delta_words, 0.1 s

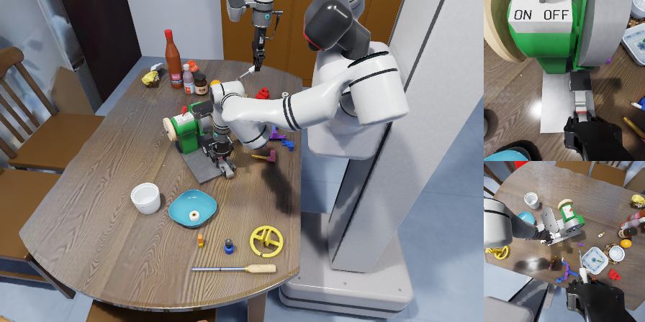R 42 484 918, -7 100 3, -18 -4 98, 16. L -86 766 768, -10 98 19, 86 -1 51, 26. Camera 807, -1 71 70, 100 1 0

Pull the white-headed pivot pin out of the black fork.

R close 16 L left 1 up 2 away 4 tipaway 1 cw 1 close 5
